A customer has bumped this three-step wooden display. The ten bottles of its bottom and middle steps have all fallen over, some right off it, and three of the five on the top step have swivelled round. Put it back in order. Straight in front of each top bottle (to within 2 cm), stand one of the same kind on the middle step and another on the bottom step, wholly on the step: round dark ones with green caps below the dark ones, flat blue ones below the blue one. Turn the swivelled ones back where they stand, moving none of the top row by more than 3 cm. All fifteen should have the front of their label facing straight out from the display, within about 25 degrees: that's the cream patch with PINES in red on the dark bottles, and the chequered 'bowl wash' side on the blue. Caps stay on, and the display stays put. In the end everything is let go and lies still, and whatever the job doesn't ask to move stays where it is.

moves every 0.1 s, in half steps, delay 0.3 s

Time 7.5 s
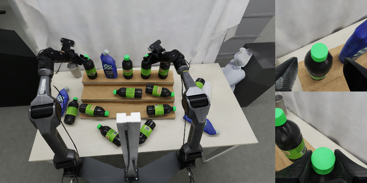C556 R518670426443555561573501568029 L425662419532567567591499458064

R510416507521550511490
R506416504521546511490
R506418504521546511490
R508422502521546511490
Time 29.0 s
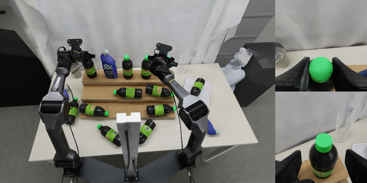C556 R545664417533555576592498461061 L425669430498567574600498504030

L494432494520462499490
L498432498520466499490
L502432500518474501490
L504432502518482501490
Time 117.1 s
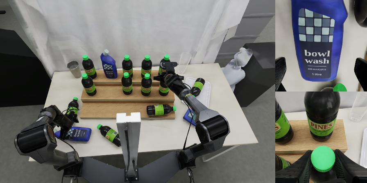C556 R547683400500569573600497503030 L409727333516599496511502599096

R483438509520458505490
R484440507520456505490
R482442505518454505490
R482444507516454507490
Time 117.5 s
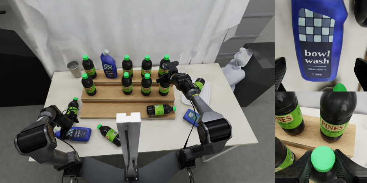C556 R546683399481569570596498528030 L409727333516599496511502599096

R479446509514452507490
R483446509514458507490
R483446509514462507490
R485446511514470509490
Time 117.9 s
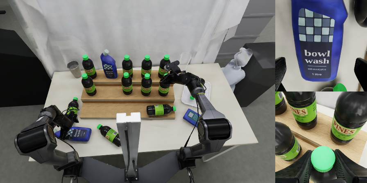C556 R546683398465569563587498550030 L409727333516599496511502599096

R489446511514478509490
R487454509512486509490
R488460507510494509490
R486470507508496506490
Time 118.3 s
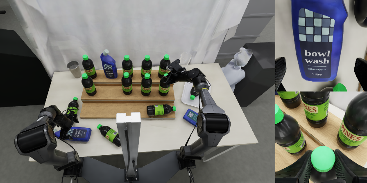C556 R546683398452569554575499567030 L409727333516599496511502599096

R488476505506498506490
R488480505506498506490
R488484505504498506490
R488490503502498506490
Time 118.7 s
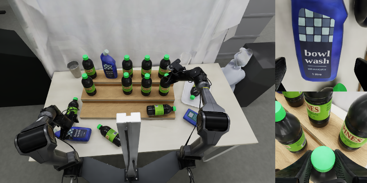C556 R546683398450569553572499570030 L409727333516599496511502599096

R488496501502498506490
R488502501500498506490
R488502501
R488500501
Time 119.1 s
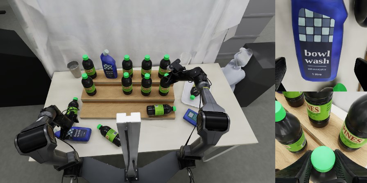C556 R546683398450569553571498570030 L409727333516599496511502599096

R488500501
R488500501500498504533
R488502501498498504533
R488500501500500506525
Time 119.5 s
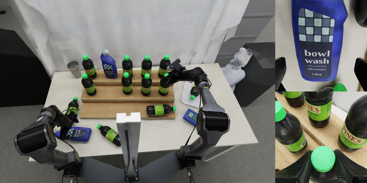C556 R546683398450568553571498570030 L409727333516599496511502599096

R490494501500500506507
R492490502
R496490500
R496492500
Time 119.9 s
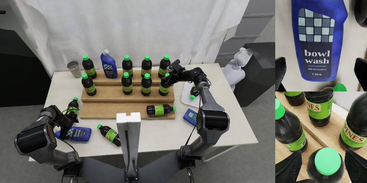C556 R546684398449569552571500570061 L409727333516599496511502599096

R496492500
R498494500
R498496500
R498498498
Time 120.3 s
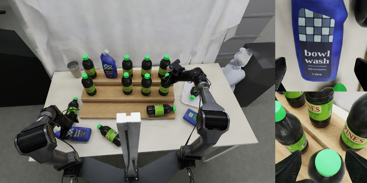C556 R546684399448568552571500570061 L409727333516599496511502599096

hold
hold
R500494494 L498512502502500500500
R501490490 L496522504504500500500
R509482484 L496542504506500498500
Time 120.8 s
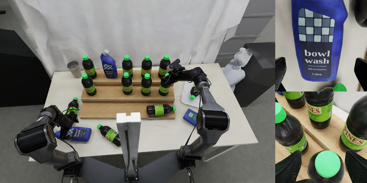C556 R546683399448568552571500570061 L409727333516599496511502599096

R517474479 L496558504508500498500
R521474479 L500566500
R527478483 L504568498502498500500
R523486491 L506558496
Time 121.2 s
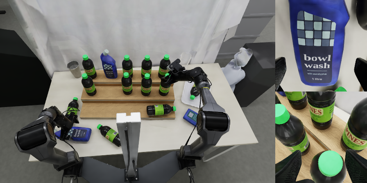C556 R545681397447567552570501571061 L409732333517598497512501599096

R516494495 L506548494500500500500
R512498499 L504530496
R510500499 L504516496
R512500499 L502508498
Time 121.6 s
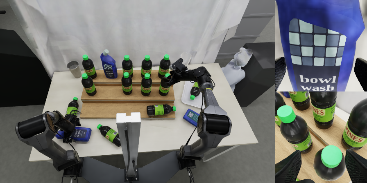C556 R547678395446567551570502571061 L409742332518598497510501599096

R510500499 L504506496
R508500498 L504504496
R506500500 L504504496
L502504498500500500461
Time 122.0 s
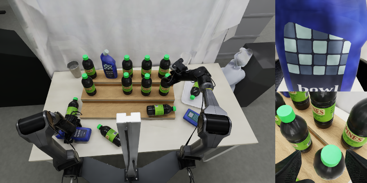C556 R548678395447567551570501571061 L409743332518598497511501599096

L500502498500500500461
L500500498500500500471
L500500500500500500471
L500502500500500500471
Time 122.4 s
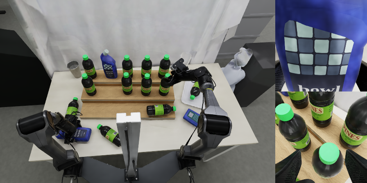C556 R548678395447568552571501571061 L410743332518598497511501599086

L500488498
L502474496498500500490
L502464498
L500460500
L498460506
L495462512
L493464514
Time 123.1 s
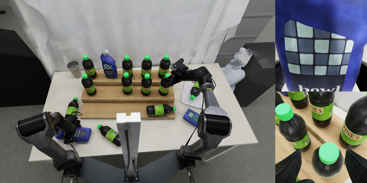C556 R548678395447568552571501571061 L410741331518598496511502599086

L493466514
L493466512
L493466512
L493472512
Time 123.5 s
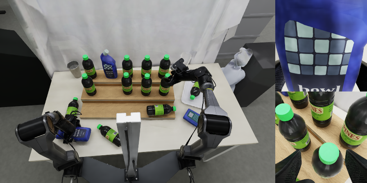C556 R548678395447568552571501571061 L411738331519598495511503599086

L493478512
L493482512
L493482514
L493482514
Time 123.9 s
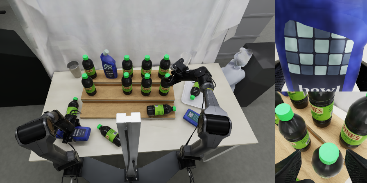C556 R548678395447568552571501571061 L411736330519598495511503599086

L493482514
L493486510
L496490506
L498496502
hold
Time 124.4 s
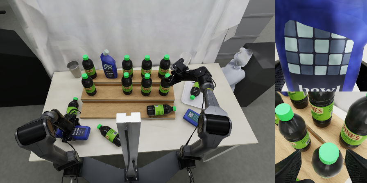C556 R548678395447568552571501571061 L410734332518598497511501599086

hold
hold
R504502498498506502500 L500494502508502502490
R510504497494512504500 L500486504514504505490
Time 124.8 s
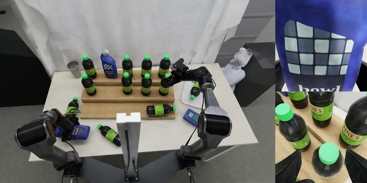C556 R548678395447568552571501571061 L410734332518598497511501599086

R519512491490522507500 L504478506522508509490
R527518483485528509500 L506474508527510512490
R533524480481534513506 L509468517537514514490
R535526476479538513506 L512464529543518516490
R537528474477542515506 L516462541545522516490
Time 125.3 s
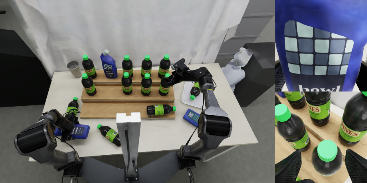C556 R550679394449568553575505566061 L410731332515599503514495599086

R537530474477544515500 L517462549545522516490
R539530474477544515505 L517462557547524519490
R539530474479544515500 L517460563547524519490
R540530472479542515505 L518458567549524521490
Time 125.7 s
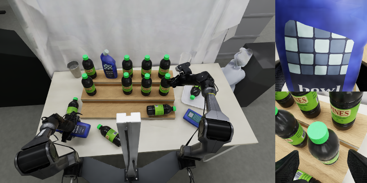C556 R556683391455571555586518547068 L413725335509597522525476594086

R540530472479542515500 L518456571549524521490
R538530472479542515505 L520454573549524523490
R538530472479544515500 L520450575551522525490
R538532472479544515505 L520446577551522525490
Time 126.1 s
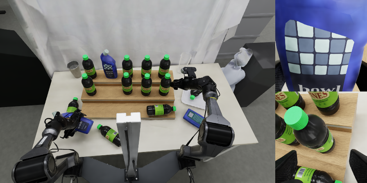C556 R563687386463575555593532519075 L418719344506589544543457580086

R540532472479544515500 L522442579551522527490
R538532472481544515500 L524438579551522529490
R538532470481544513500 L524438579551520529490
R538532470481544513506 L526438580551518529490
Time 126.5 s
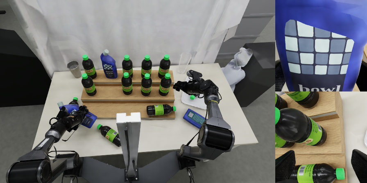C556 R569692382470579554591540492080 L424713353507579562559447561086

R538532470481542513506 L530434582553518529490
R538532470481542513506 L534428582554518531490
R536532470481544515500 L537422584554518533490
R536532470481544515505 L541416584556516535490
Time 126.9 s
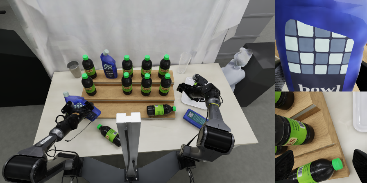C556 R574696378476582552584545468084 L429709361506568573571446544086

R536532468481544513500 L541414584556512535490
R534532468481544513500 L544414582556508535490
R534534466481544513500 L544416580554506535490
R534534468481544513506 L544420580552504537490
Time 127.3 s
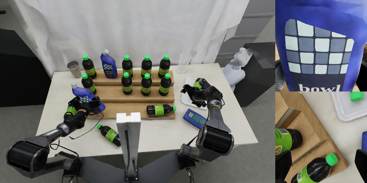C556 R581701373482586547567546442091 L439703372508552585585452521086

R534534468481542513506 L544422580552502537490
R532536468479542513505 L542432582550500537490
R532540466479542515500 L542438582550498535490
R530542464477544515500 L538448580548496537490
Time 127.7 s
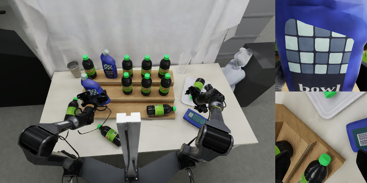C556 R586705369486589544549545425095 L447698382507539592593464508086

R528542461477544515500 L536456578548494537490
R526542461477544515500 L528464566544494532490
R524542461477544517500 L521468551541494526490
R524542461477542517500 L510474533533494516490
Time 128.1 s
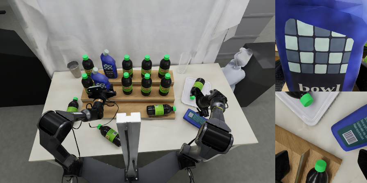C556 R593709364491592538522539411098 L456698395504524597599485500086

R522542461477542517500 L505480518528496508490
R522542463477542515500 L499488510520498503490
R520542463477544515500 L500494506516498503490
R520542463477544515500 L498500504510498503490
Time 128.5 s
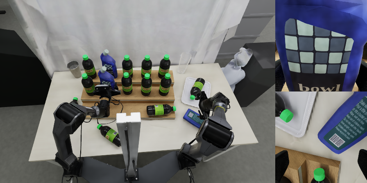C556 R597714360492595531499531405098 L459702401501519598600496500086

R518540467479540515500 L496500502508498502490
R510532472483530511500 L496498502506498500490
R507528474483526511500 L496496502506498500490
R507526476483526511500 L496496502506498500490
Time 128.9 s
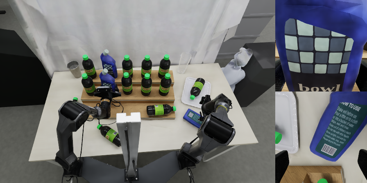C556 R603720356492597523470520407098 L459707401501520598600498500086

R507526478485526511500 L498496502506498500490
R505520484488520507500 L496496502506498500490
R503518486490516505500 L498496502506498500490
R505518486490518507500 L496496502506498500490
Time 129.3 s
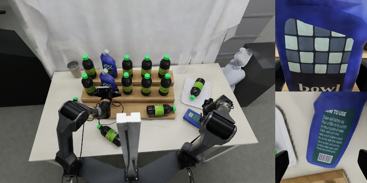C556 R604723353490598519457513410098 L459707401501520598600498500086

R505520486488520507500 L496496502
R505522484488520507500 L498496502
R501518486490514507500
R499512488492508506500
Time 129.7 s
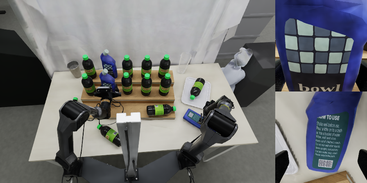C556 R606725352489598515446507416098 L459707401500518598600498500086

R496508492494504504500
R496506492
R496506492
R496506492
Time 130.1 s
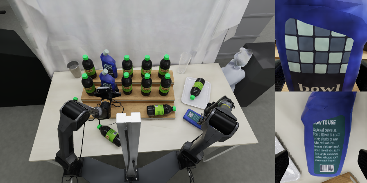C556 R606727351488598513440504420098 L459707401500518598600498500086

R496506494
R498504496
hold
hold
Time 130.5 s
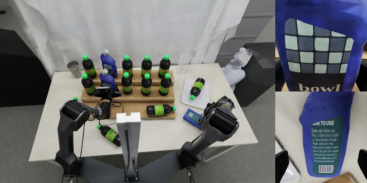C556 R606727350488599512440502420098 L459707401500518598600498500086

hold
R500510500502498498500 L500498500502500500514
R502520502 L500498500502500500514
R502540504 L500498500500500500511
R502554506 L500514496494500502500
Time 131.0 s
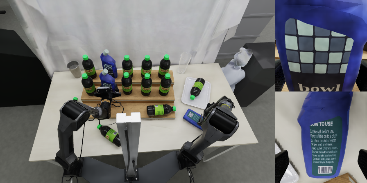C556 R606728350487599511440501420098 L459707401500518598600498500088

R498562508 L500518494492502502500
R496564508 L500518494492502502500
R494556508 L497514486494500502500
R492546506502500500500 L495508476
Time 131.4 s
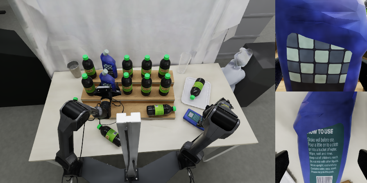C556 R606735349488599510441500420098 L459704402500514599600498501098

R494526506 L492502458
R494512506 L491494443498496500500
R494504506 L490492431494502498500
R494502506 L488490425488506495500
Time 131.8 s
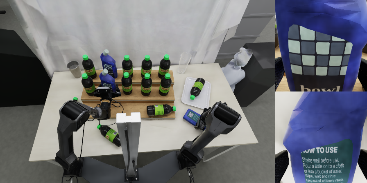C556 R606743349488599510440501420098 L459706400500516599600498500098

R494502504 L468486432484508493500
R494502504 L453488441480506493500
R494502504502498500460 L439488449480506495500
R498502504502498500460 L430488456480504495500
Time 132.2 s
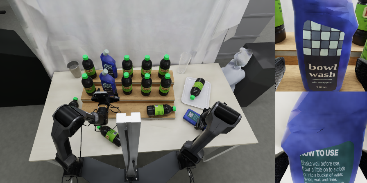C556 R606743349488599510440501420098 L457703389502520598600497498098

R498500502500498500472 L428490458482502495496
R498500500500500500473 L428490456482500495495
R498500500500500500473 L428490456482496497500
R498500500 L428490456482496497500
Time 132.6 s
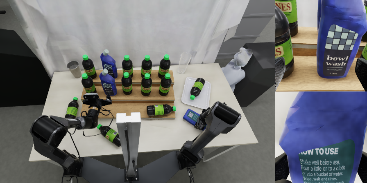C556 R606743350487599510441501420085 L447699381506529596600492496098

R498488500 L428490454482492499500
R498474500 L429492452482490499500
R500448500 L429490452482488499500
R502422502 L427490450482486501500
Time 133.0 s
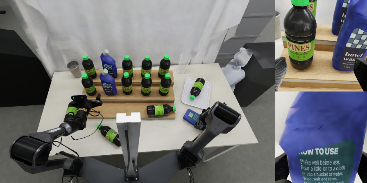C556 R606743350487599510441501419085 L433694374504537593599489500094

R508432504 L429488448482484499495
R514452509504500496490 L431484450484482499495
R514472509504500496490 L433478452486480499500
R514476507504500496490 L433474452486480501500
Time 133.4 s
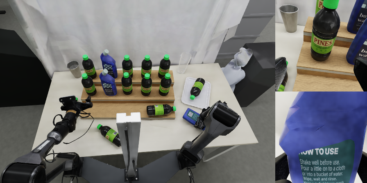C556 R604738349485598509441499419085 L422692367497543590599489509093

R514476507504502494490 L435472450486478501500
R516478507504502494490 L435470450484478503500
R514482507 L437470448486476501500
R510488505 L437468448486474503500
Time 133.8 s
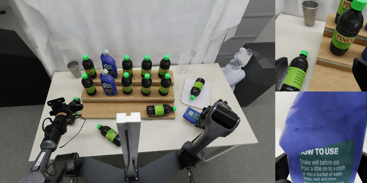C556 R604736349485598509441499419085 L410688359486550585597490522090

R506494500 L456478464490482503500
L460478466490482503500
L458478466490482503500
L458476466490480503500
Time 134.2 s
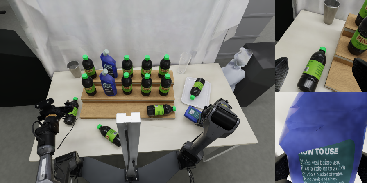C556 R605734350487599511441501419085 L399682350472556578593494537090

L471484476494486504500
L477486479494488502500
L477486481496488502500
L479484481496488502500
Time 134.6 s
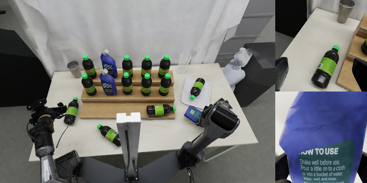C556 R605734350487599511441501419085 L393679346465559573589497545090

L481486483496490502500
L483488485496492502500
L485490487496492502500
L487490487498494502500
